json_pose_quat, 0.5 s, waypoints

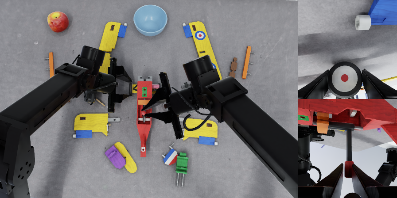R 317 1 151, -12 83 -54, -95 -26 -18, 12. L 435 58 24, 13 -64 -76, 98 -1 18, 44. Camera 145 -8 766, 32 0 -95, 1 -100 0
{"right": {"position": [0.317, 0.001, 0.151], "rotation": [0.350, -0.723, 0.498, 0.326], "gripper": 0.012}, "left": {"position": [0.435, 0.058, 0.024], "rotation": [0.297, 0.689, 0.636, -0.180], "gripper": 0.044}}

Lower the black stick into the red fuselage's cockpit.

{"right": {"position": [0.318, 0.001, 0.148], "rotation": [0.353, -0.724, 0.494, 0.328], "gripper": 0.000}, "left": {"gripper": 0.032}}
